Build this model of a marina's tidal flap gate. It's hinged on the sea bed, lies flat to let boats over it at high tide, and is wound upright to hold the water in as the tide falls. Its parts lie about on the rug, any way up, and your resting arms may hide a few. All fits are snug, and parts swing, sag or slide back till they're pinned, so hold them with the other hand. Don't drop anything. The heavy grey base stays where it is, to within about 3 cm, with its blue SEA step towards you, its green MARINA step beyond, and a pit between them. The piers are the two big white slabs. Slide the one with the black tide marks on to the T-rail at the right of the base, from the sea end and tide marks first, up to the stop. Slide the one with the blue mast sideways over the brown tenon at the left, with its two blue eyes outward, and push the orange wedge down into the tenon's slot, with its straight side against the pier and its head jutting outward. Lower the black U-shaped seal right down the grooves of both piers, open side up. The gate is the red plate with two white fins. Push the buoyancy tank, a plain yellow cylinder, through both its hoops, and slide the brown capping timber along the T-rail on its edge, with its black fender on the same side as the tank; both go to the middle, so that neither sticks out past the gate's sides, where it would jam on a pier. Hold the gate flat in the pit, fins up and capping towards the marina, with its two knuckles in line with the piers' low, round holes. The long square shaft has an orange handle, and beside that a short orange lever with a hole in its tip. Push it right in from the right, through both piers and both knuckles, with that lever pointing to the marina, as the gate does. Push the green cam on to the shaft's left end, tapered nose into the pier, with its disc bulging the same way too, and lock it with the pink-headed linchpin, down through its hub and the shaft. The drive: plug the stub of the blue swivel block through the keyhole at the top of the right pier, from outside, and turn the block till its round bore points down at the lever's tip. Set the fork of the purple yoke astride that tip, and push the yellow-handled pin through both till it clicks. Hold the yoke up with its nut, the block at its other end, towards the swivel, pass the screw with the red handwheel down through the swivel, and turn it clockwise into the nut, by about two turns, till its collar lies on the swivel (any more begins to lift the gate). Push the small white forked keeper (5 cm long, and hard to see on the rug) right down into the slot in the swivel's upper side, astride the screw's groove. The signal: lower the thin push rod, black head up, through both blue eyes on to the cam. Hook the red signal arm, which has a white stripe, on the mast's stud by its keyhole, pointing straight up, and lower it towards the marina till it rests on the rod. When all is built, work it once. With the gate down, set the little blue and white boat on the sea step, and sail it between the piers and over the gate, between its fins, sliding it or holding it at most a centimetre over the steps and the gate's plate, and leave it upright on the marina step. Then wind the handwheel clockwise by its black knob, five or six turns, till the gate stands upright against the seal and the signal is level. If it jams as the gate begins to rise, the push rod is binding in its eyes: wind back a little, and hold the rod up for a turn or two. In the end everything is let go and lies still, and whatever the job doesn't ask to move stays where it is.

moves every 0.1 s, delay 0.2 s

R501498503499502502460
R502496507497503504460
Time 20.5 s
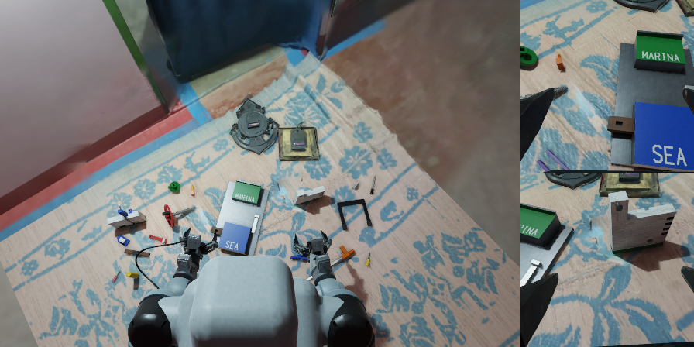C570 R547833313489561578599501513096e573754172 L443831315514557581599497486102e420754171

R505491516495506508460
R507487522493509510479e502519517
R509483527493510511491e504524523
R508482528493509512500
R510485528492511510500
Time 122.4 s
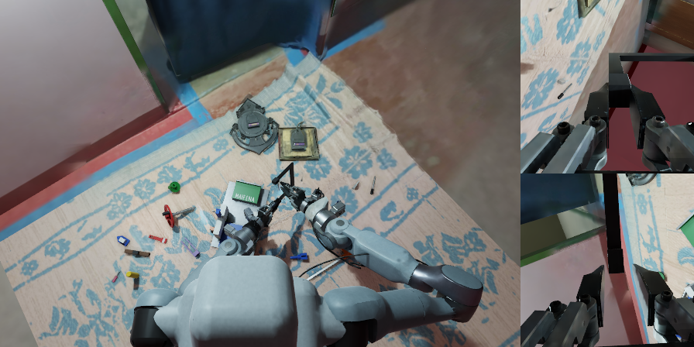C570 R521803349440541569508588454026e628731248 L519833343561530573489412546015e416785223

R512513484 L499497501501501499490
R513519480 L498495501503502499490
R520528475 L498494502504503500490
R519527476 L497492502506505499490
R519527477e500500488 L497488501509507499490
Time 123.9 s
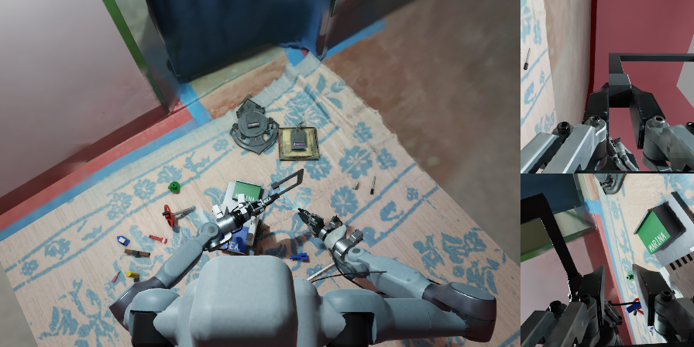C570 R537821330440541569508588454026e631725239 L516809343589492544492400498015e399779244

L494481504514511499490
L494480504514512498490
Re499503495 L494481504515512498490e494486540
Re499503495 L493482505514511499490e494484541
L494483504514511500490
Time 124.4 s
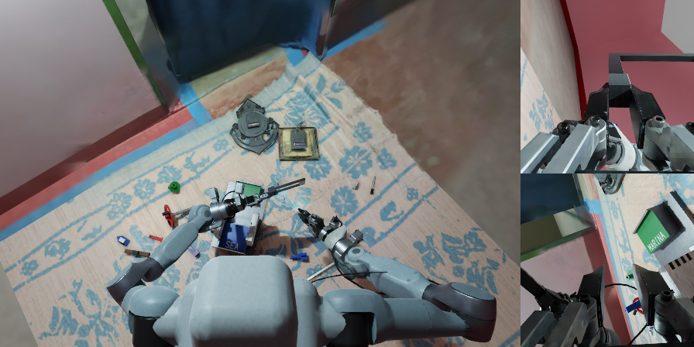C570 R537821329440542568508588453026e631725238 L515799342596480521485404475015e397775257

R500498502 L496490503508506500490
R500499502 L496495503509506501490
L496494497513510502490e500485529
L494493503515510503490e500481534
L494498501515510505490
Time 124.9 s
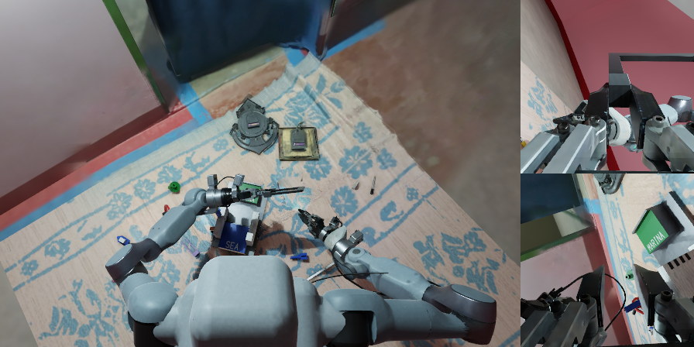C570 R537821330440542568508588453026e631725237 L513793341598479500480411458015e396769272

L494503499515509506490
L494501499515510505490
L494500499515510505490
L494500500516509505490
L494499498516510505490
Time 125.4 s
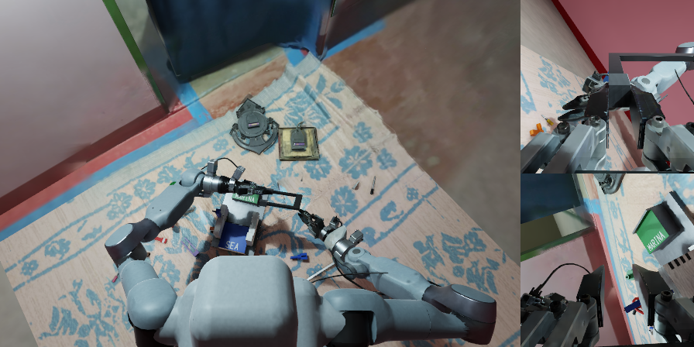C570 R537821330440541568508588453026e631725237 L510793339597492477479424439015e397761286

L495499498515510505490e501479523
Re499503495 L495498499515510505490e501478522
Re499503495 L494500497515511506490
L496499500509506503490
L500498501
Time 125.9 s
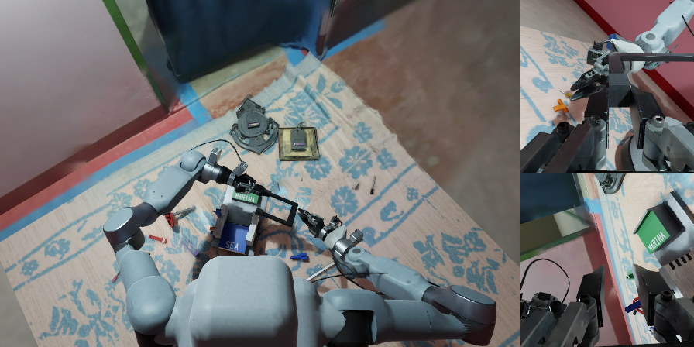C570 R537821330440541568508588454026e631726236 L507794337590511459473441424015e397753295

hold
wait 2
L497501498506504502490
L495501496513509504490
L496496497516511504490
L497496497516511505490
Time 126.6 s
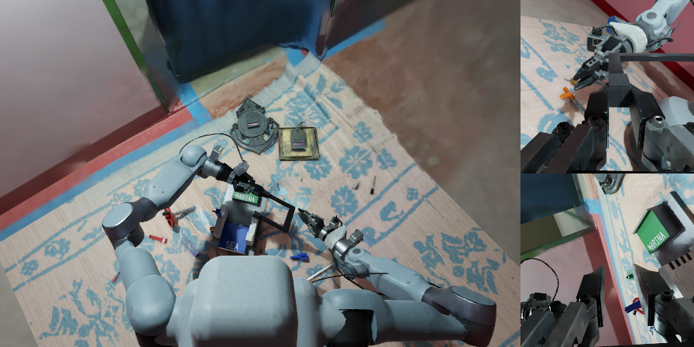C570 R537821330440541568508588454026e631726236 L505795336587520454469448420015e397748298

L496498495515511505490e497474515
L496497495515511505490e496471515
L494500497516510506490
L495499496516510505490
L495498495515511505490
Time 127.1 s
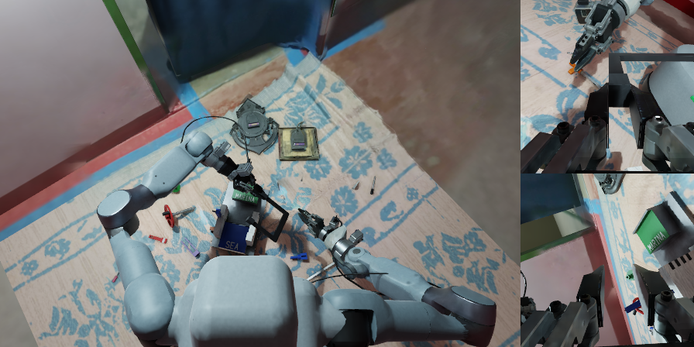C570 R537821330440541568508588454026e631726236 L503795334572545447456470415015e396736305

L496498495515511505490e497472510
L496498496516511504490e496469510
L494499495516511505490
Re499503495 L495500495515511505490
Re499503495 L496500494514512504490
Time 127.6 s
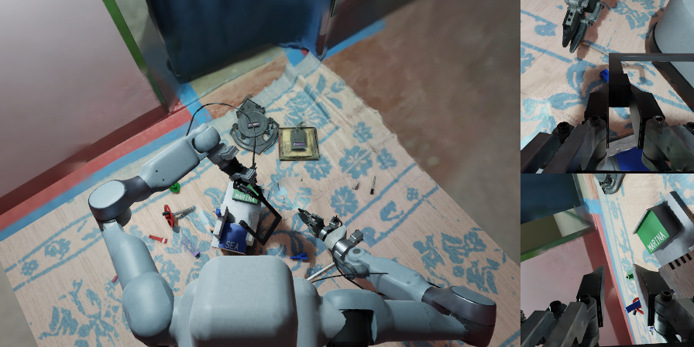C570 R537821330440541568508588454026e631726236 L500795333558564449443487419015e395726309

L496505495513513504490e504478508
L496508495513514503490e507477509
L495512496512515503490
L495513496511516503490
L496513496511516503490
